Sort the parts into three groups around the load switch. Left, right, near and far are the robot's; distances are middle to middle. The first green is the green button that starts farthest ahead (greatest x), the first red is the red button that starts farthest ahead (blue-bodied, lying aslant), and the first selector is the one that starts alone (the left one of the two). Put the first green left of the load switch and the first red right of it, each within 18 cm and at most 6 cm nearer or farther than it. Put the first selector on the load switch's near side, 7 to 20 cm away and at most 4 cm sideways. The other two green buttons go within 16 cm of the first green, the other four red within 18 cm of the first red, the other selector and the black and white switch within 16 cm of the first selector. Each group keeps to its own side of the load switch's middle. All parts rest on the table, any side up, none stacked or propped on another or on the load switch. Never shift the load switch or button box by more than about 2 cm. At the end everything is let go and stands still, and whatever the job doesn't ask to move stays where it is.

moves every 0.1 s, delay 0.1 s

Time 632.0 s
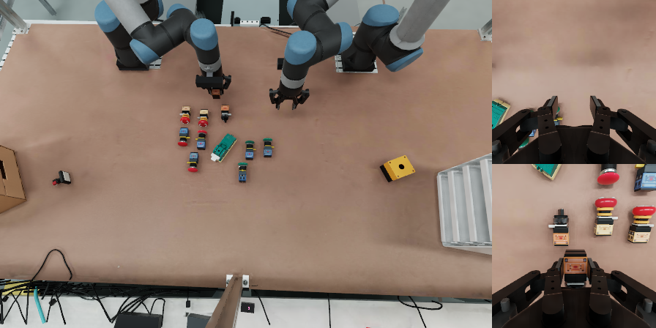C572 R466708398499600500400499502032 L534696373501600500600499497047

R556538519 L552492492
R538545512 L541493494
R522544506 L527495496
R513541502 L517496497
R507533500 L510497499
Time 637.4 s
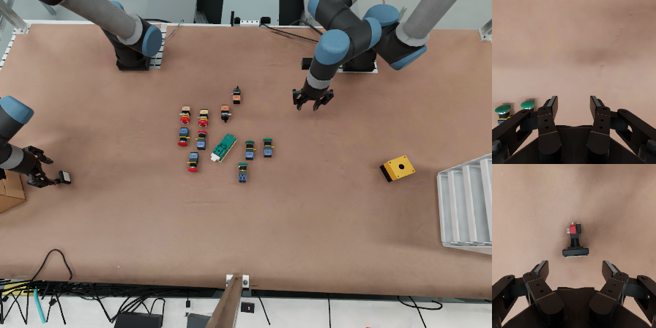C572 R313712314500600500463500593077 L550694370500600500600500498047

R498501501
hold
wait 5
R501510500500498501500
R501521499500495501500
R501531499500495501500
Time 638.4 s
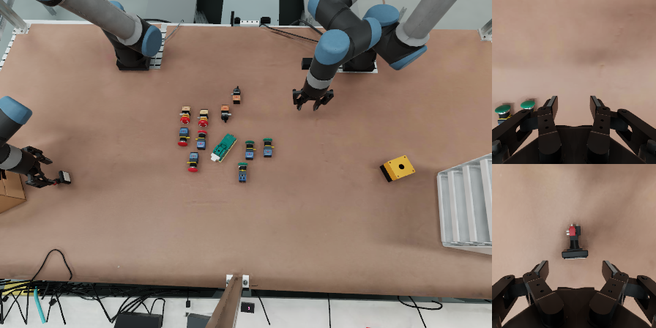C572 R312713314500600500463500593077 L550694370500600500600500498047

R501538500500495500500
R501538500500497500500
R502537500
R502533500
R501529501
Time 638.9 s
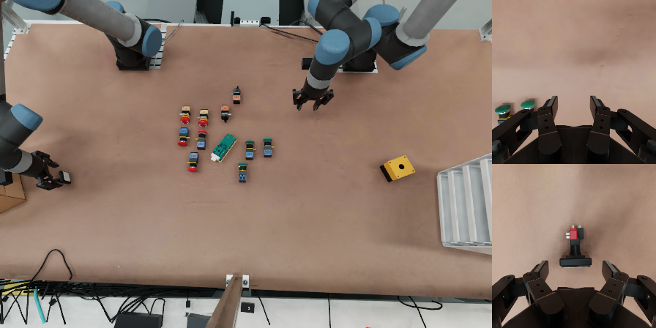C572 R312723314500600500459500591077 L550694370500600500600500498047

R501522501
R501515501
R501509501501500500460
R501505500501500500460
R501503500501500500460
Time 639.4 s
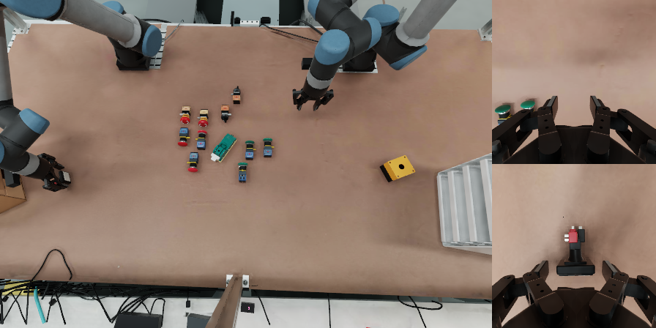C572 R312729314500600500459500591077 L550694370500600500600500498047

hold
R501499499500500500460
R501498499500500500460
R500487499500500500460
R500477499499500500460
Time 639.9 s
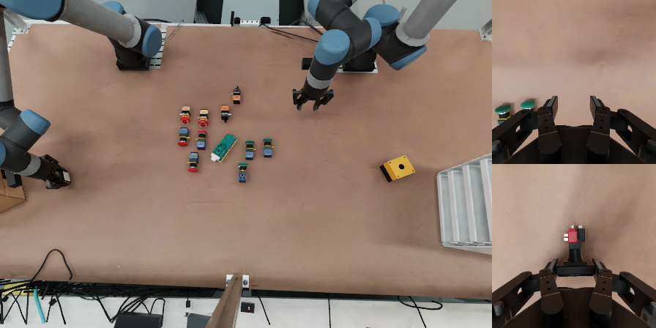C572 R312730314500600501459500591048 L550694370500600500600500498047

R500462499
R499451499
R499451499
R499455499
R499466499
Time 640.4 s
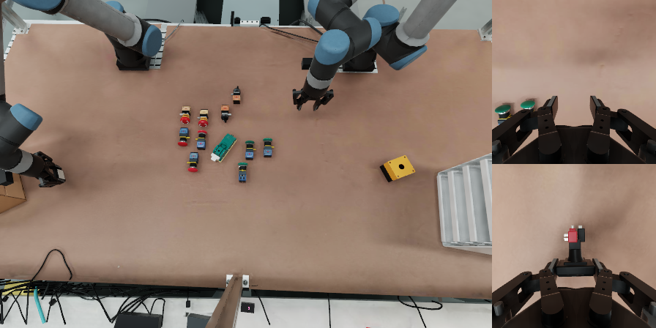C572 R312720314500600501459500591048 L550694370500600500600500498047

R499477499
R499485499
R499490499
R499493499
R499494499
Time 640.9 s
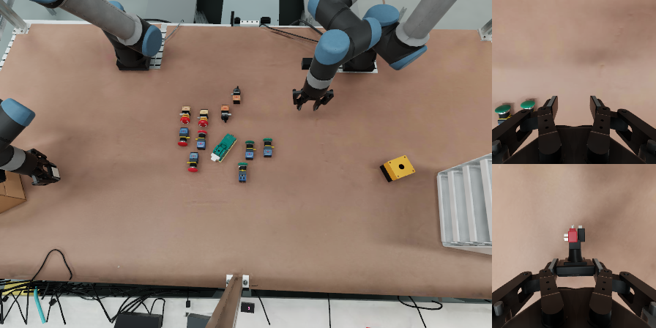C572 R312715314500600501459500591048 L550694370500600500600500498047

R499495499
R499496499
R499498500
hold
hold
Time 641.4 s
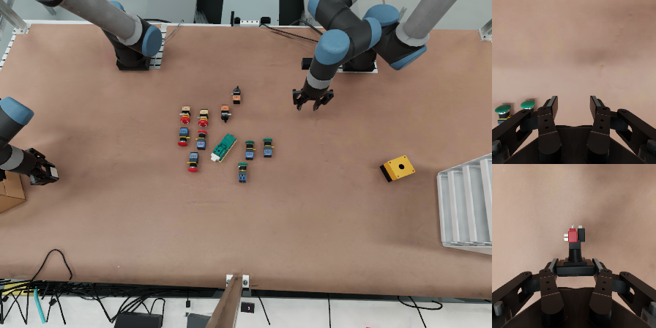C572 R312713314500600500459500591048 L550694370500600500600500498047

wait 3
R508499506501499500490
R516496511501498500490
R535491524501495500490
R552487535501493500490
R571486548500489500490
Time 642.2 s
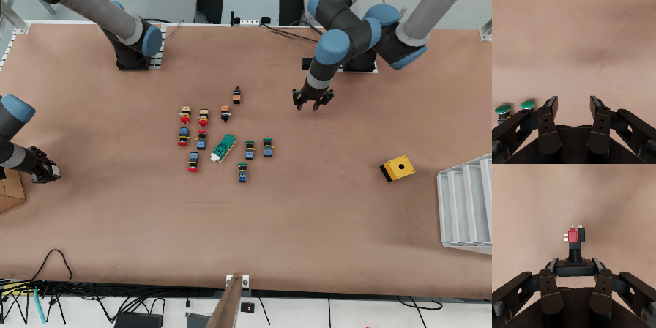C572 R315712316500600500457500590048 L550694370500600500600500498047

R583486556500486500490
R592489563500483500490
R597492566500481500490
R599496568500478500490
R600498569500476500490
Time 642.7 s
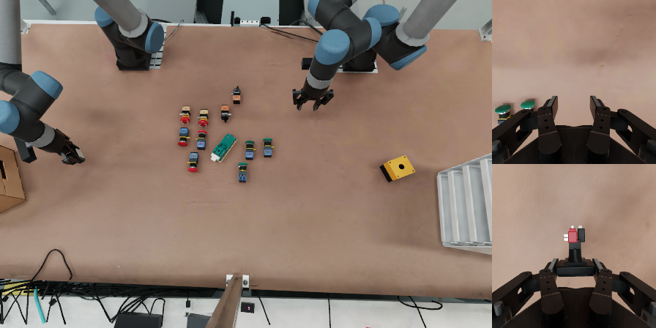C572 R340708332500600500445500583048 L550694370500600500600500498047

R600500569500474500490
R600501570500473500490
R600502570500472500490
R600502570500472500490
R600502570501471500490
